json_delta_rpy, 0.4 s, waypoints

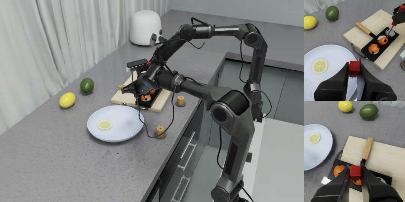R 423 -113 158, 61 32 -73, 38 -92 -8, 13. L 391 84 162, 54 -51 -68, -69 -72 -1, 13. Camera -17 925 747, 32 -77 -56, -92 -38 0

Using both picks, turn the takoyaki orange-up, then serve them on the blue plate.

{"right": {"position": {"x": 1.3, "y": 0.1, "z": -7.4}, "rotation": {"roll": -0.2, "pitch": 0.4, "yaw": 0.0}, "grip": 0.00}, "left": {"position": {"x": -0.2, "y": -0.1, "z": 0.0}, "grip": 0.00}}
